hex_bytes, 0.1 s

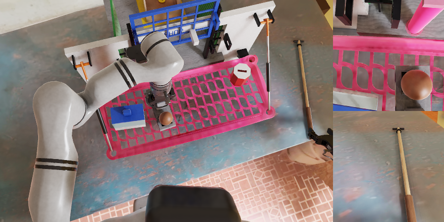R 560 920 199, 2 71 70, 100 0 -3, 64. L -19 777 266, -2 100 2, 95 1 32, 30. Camera 992, 0 96 29, 100 0 0

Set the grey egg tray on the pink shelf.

8008008008008008000007FB8018377FB8187FFFFF
